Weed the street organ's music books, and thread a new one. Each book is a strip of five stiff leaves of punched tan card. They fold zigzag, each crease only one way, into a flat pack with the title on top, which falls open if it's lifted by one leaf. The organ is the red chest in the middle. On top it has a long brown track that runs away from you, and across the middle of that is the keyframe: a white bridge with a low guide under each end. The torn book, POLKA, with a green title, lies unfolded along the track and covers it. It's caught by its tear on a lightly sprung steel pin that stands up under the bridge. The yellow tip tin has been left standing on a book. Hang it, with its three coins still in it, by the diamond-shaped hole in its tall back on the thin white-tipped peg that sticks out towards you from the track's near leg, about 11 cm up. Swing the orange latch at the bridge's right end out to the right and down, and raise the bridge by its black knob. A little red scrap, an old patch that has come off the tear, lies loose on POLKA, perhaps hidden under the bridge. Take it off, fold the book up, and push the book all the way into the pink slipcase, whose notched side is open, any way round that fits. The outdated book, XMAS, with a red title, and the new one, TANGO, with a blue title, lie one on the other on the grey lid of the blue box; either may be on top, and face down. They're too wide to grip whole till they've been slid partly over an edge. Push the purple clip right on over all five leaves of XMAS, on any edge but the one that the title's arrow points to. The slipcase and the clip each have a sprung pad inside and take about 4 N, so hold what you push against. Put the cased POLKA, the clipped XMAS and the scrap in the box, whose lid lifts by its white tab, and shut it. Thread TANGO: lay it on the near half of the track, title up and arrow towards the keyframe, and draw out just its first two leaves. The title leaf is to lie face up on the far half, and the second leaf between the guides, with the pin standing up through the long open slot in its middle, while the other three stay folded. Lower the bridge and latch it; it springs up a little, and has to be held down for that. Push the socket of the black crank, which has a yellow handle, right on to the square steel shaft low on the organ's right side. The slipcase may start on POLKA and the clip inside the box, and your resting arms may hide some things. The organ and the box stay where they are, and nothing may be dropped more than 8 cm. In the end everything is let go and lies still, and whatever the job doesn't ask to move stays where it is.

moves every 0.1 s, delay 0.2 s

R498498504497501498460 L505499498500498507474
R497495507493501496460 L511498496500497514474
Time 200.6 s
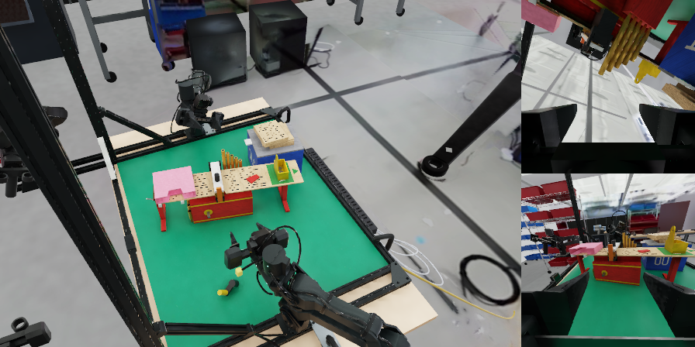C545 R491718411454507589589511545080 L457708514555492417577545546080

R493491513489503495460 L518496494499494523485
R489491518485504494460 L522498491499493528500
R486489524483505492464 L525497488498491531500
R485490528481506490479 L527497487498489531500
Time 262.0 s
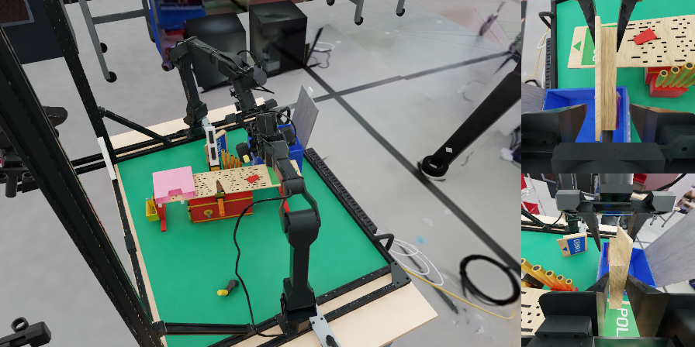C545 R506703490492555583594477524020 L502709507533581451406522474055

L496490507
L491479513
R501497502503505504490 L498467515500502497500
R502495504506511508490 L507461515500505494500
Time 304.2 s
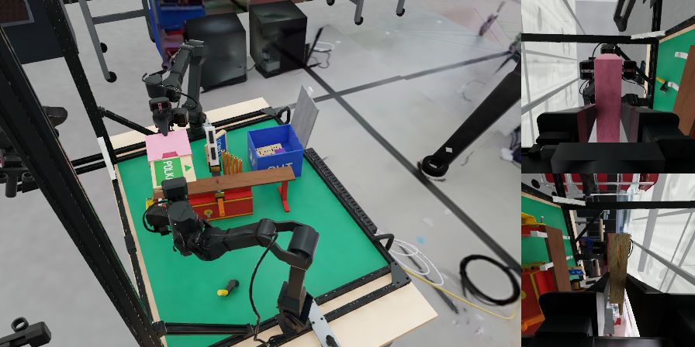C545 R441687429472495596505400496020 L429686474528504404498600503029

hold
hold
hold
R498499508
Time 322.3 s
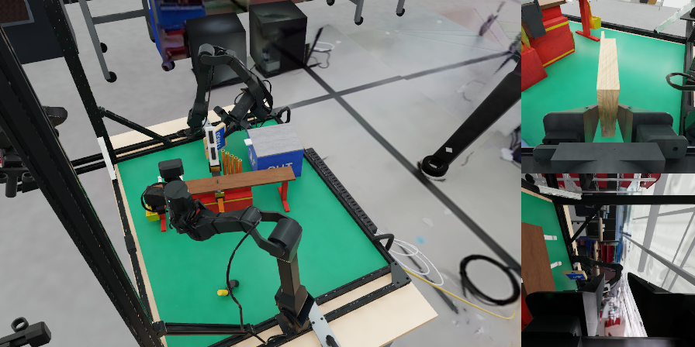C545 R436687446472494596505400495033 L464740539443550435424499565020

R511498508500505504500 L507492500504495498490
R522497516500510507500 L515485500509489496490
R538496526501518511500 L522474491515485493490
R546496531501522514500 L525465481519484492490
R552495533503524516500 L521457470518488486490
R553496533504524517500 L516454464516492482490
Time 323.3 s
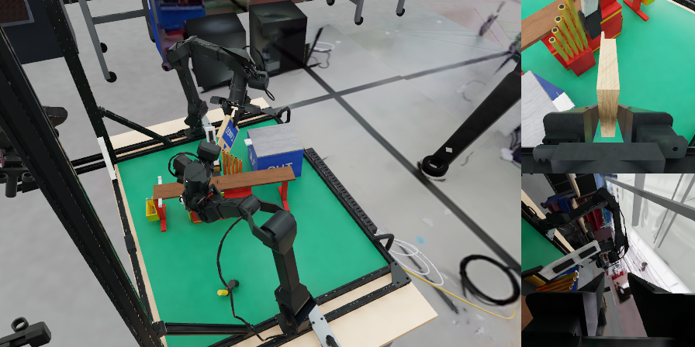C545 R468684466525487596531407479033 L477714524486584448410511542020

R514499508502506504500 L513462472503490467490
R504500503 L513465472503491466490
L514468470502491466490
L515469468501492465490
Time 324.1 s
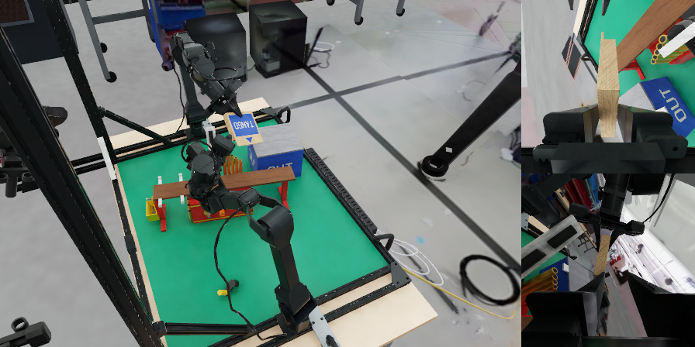C545 R478683471540486590536412470033 L486685499571560463447580528020

L501493493502497491490
L501497498500499497490
hold
hold
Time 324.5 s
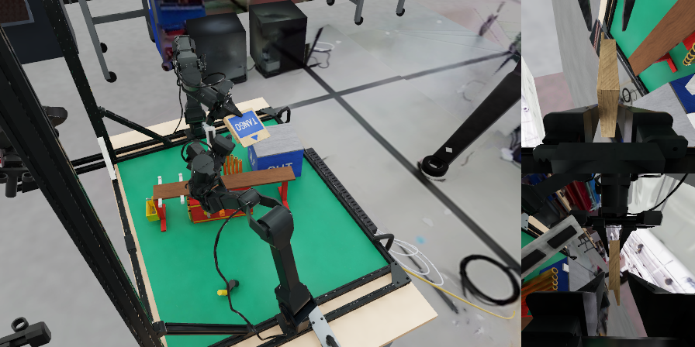C545 R478683471540486590537412470033 L487680494584545468464589529020

hold
hold
R503499508
R507498516501499500500
R509497520
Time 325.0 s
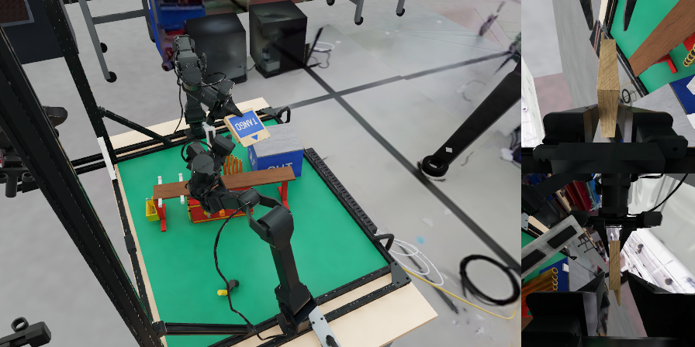C545 R478683472540486590536412470033 L487680494584544468464589529020

R508498519501499500500
R507498516
R506497515
R503498509501500500467
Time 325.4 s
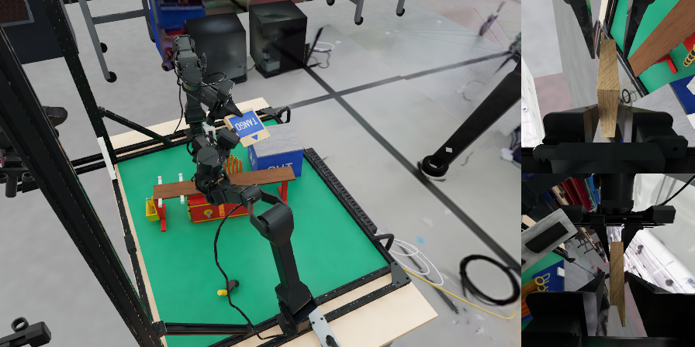C545 R481682479539486591537412470033 L487680494584544468464589529020

R501499503501499500467
R500500500500500500480
R500501500499500500481
R499500500500500500481
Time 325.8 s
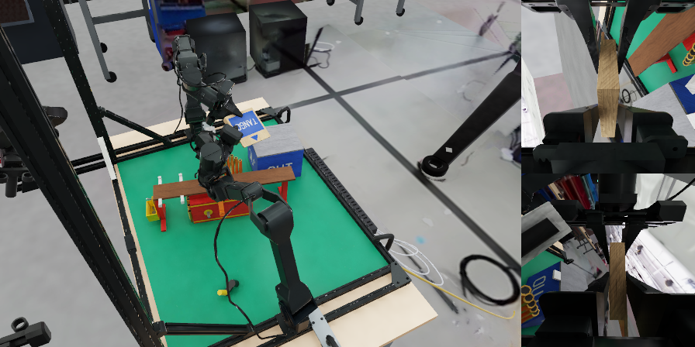C545 R482682482539485591537412469020 L487680494584545468464589529020

R500500500500500500481
hold
hold
hold
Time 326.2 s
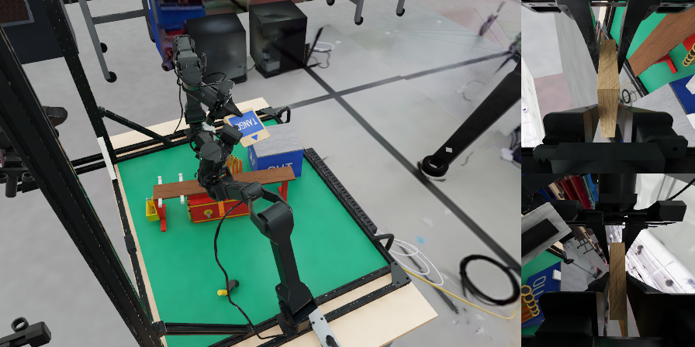C545 R482682482539485591537412470020 L487680494584545468464589529020

hold
L500500500500500500518
L499500500501500500518
L500500500500500500515
hold
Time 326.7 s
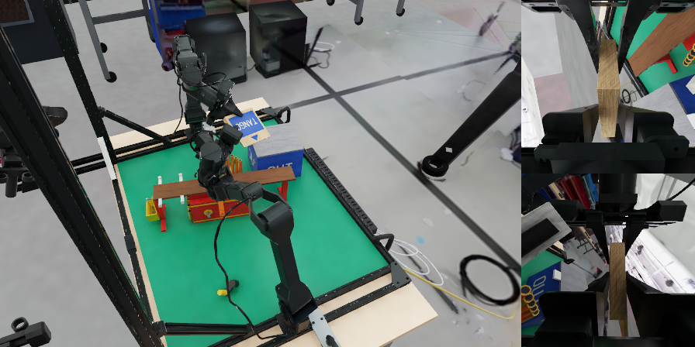C545 R482682482539485591536412470020 L487680494584544468464589529028

hold
hold
hold
L488495504
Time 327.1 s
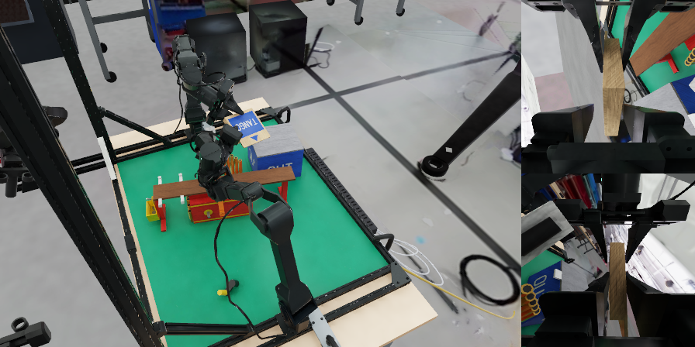C545 R482682482539486591536412470020 L487680494584544468464589528036

L477489508
L472485511504504499500
L473485513508508498500
R488501493500495494490 L477489513515517497500
R477502485500491488490 L482492512519524495500
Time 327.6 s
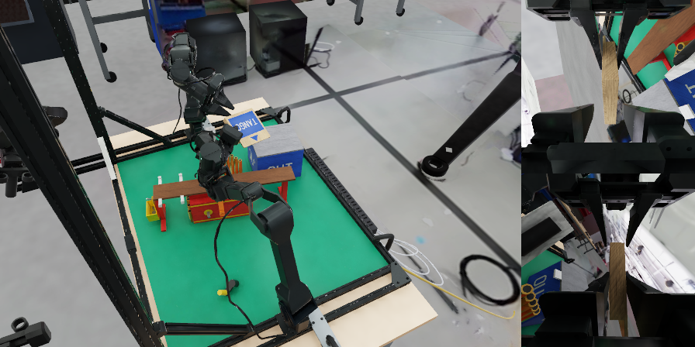C545 R482682482539486591536412470020 L479676497583545466466588533036

R463503476502484481490 L488497509520528492500
R456505470504481478490 L490501507519528491500
R450508465506477480490 L491505505518527489500
R450508464506475483490 L491508503517528488500
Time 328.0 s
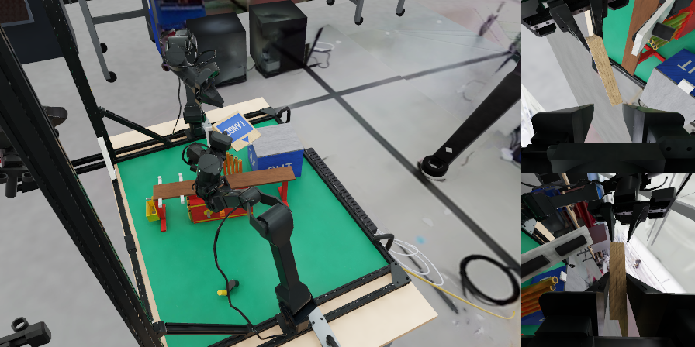C545 R471684475521479595524407474020 L472673501573549452488578561036

R455517464501471487490 L493513501515528486500
R459527464496470489490 L493515499513529485500
R469538468492470488490 L493517498512528483500
R477543472491470487490 L491518498511528482500
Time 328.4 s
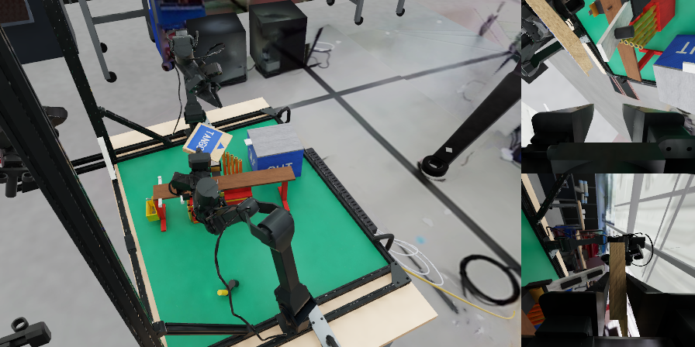C545 R452690461479475595512403477020 L468677502560550437527561574036

R486548481490473490490 L491520498509528481500
R490552486488477492490 L491521497507528480500
R496542493492486496490 L490522496505527479500
R498532496495492498490 L489523496504527479500
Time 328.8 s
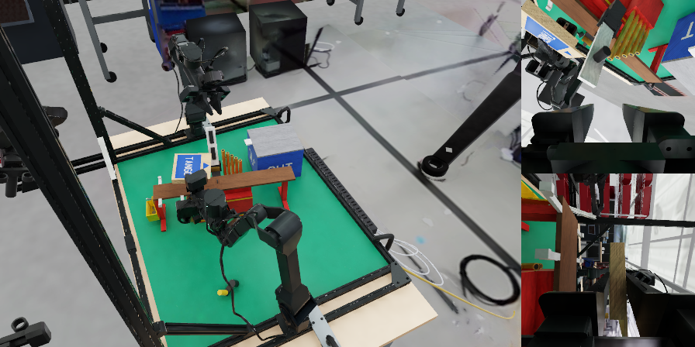C545 R444708450441493581504400494020 L465685501544547423567540562036

R500515499498497500490 L490523497503525478500
R500504500 L490522497502524479500
L492518497501518483500
L494513498500513487500
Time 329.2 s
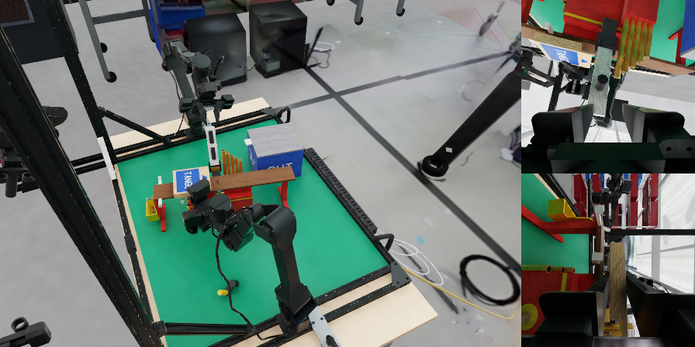C545 R443718449433501574501400502020 L460694500526541412593514534036

L497506499500507494500
L500502500
hold
hold
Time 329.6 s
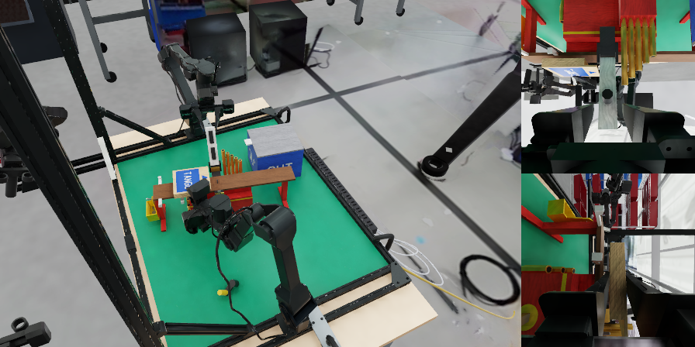C545 R443718449433501574501400502020 L458698500517538409598499518036

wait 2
R500504501
R500508502
R501507501
R500507500
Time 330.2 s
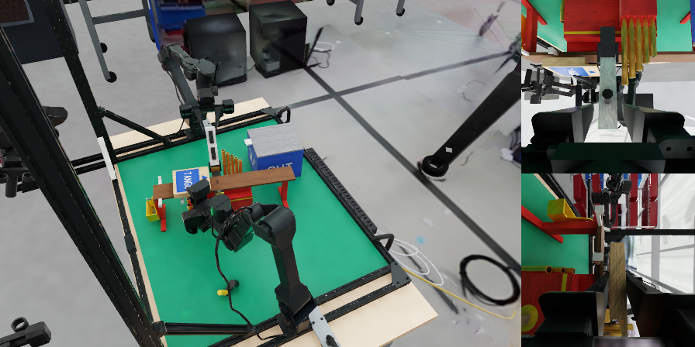C545 R443719449433500574501400502020 L458698500517538409598499518036

R500506500
R500507500
R501505500501500500517
R500501500501500500517
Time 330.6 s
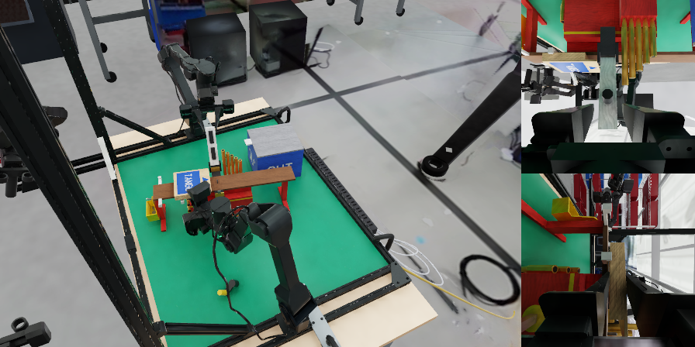C545 R443722449433500574502400502020 L458698500517538409598499518036

R500501500500500499514
hold
hold
hold
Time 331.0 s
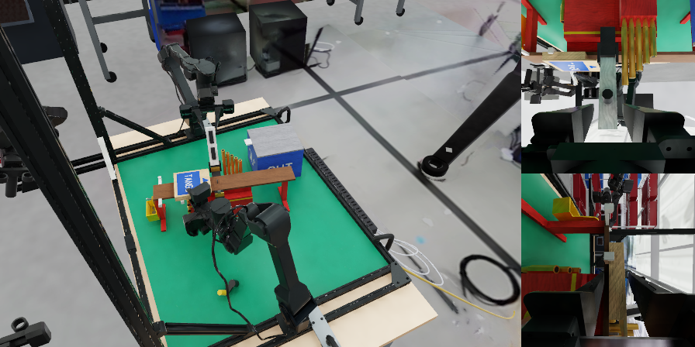C545 R443722449433500574502400501035 L458698500517538409598499518036

hold
R507501492
R514501483
R517502481
R516501482
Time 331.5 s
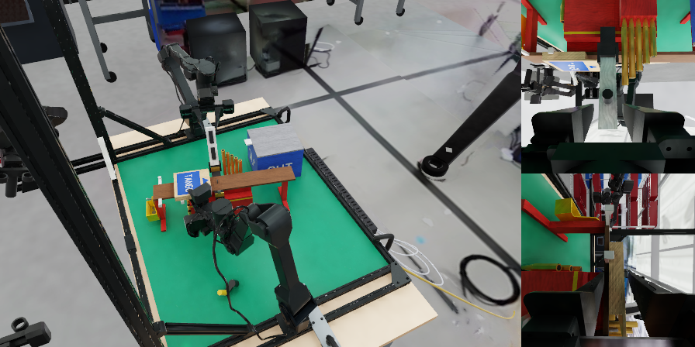C545 R445722447433500574502400501035 L458698500517538409598499518036

R509501489
R503500497
hold
hold
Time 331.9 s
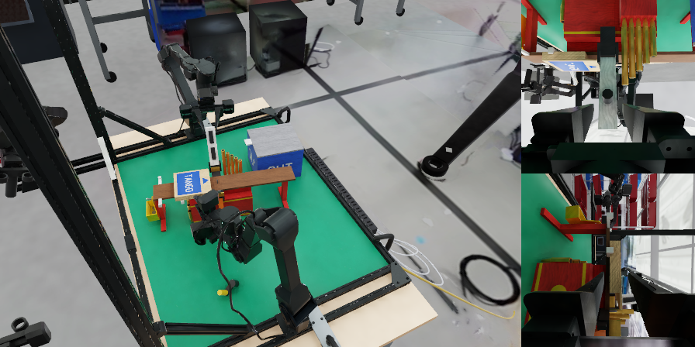C545 R450722442433500574502400501035 L458698500517538409598499518036

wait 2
R503502499501505501487
R506503499501510502487
R512503500502519503491
R516501501502524502500
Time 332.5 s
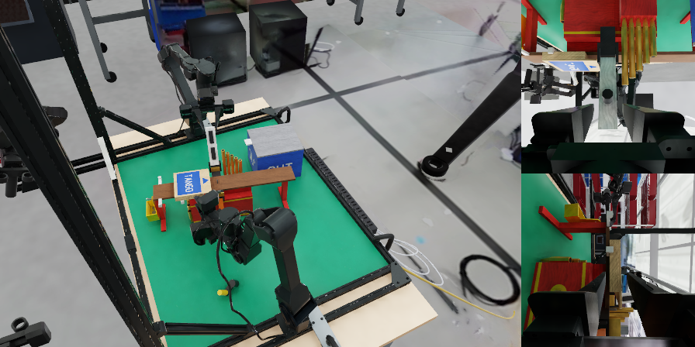C545 R451722442436498577503400500027 L458698500517538409598499518036

R521498502500526500500
R523496503499526499500
R518495504498520499500
R512494506497515499500
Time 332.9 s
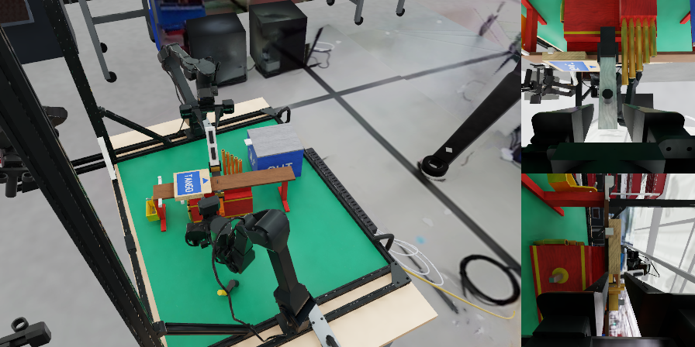C545 R457722442464496593503400497022 L458698500517538409598499518036

R505497504497507500500
R501499501
hold
hold
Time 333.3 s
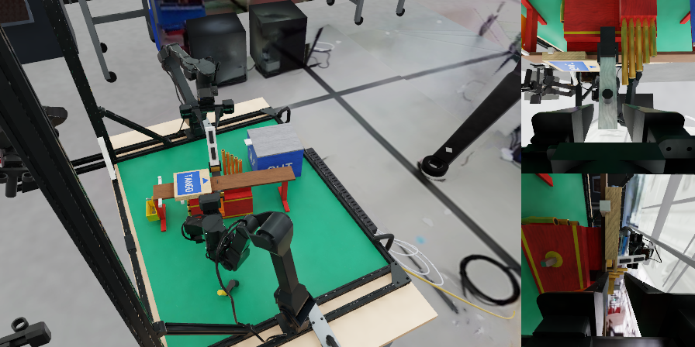C545 R461720444481499598501400499022 L458698500517538409598499518036

hold
R498500510
R496499519
R496499522
R496500520
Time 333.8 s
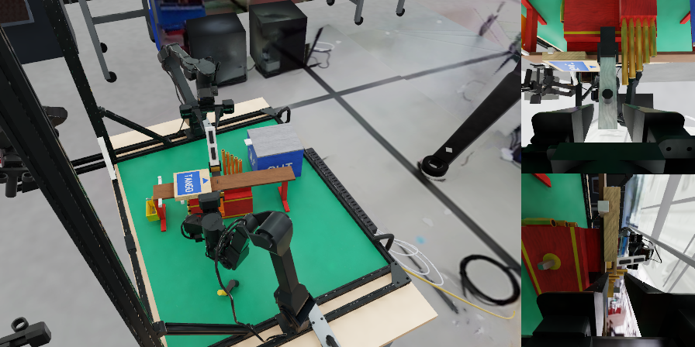C545 R461720446481499598501400499022 L458698500517538409598499518036

R498500512501500500478
R499501503501500500478
R499500499500500500490
hold
